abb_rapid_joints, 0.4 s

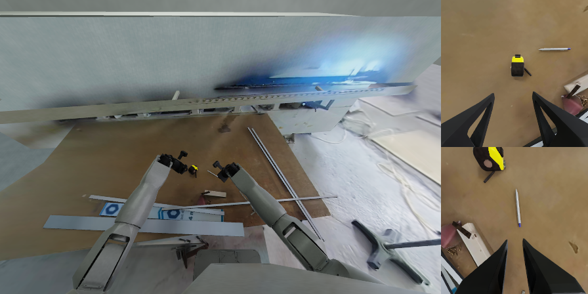R joints -19 -8 38 72 10 -50 32, 591 55 91, 28 37 -88, 79 -62 -1, 27. L joints 14 31 -15 -78 -9 50 46, 628 327 145, 35 -23 -91, -57 -82 -1, 69. Torso joints -275. Base. Camera 159 59 912, 65 0 -76, 0 -100 0
T_ROB_R: MoveAbsJ [-19.1,-8.4,37.8,71.7,9.7,-50.0,31.6], vmax, fine, tool0;
T_ROB_R: g_MoveTo 27.2;
T_ROB_L: MoveAbsJ [13.5,31.2,-15.3,-78.2,-8.7,50.0,46.2], vmax, fine, tool0;
T_ROB_L: g_MoveTo 68.7;
Set_torso [-275.0];
Set_base [0.0,0.0,0.0];

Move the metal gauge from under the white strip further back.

T_ROB_R: MoveAbsJ [-7.1,-11.5,28.2,85.9,19.3,-53.8,36.2], vmax, fine, tool0;
T_ROB_R: g_MoveTo 28.3;
T_ROB_L: MoveAbsJ [10.1,33.9,-14.1,-81.4,-8.3,50.2,47.0], vmax, fine, tool0;
T_ROB_L: g_MoveTo 69.9;
Set_base [-0.2,0.0,0.0];
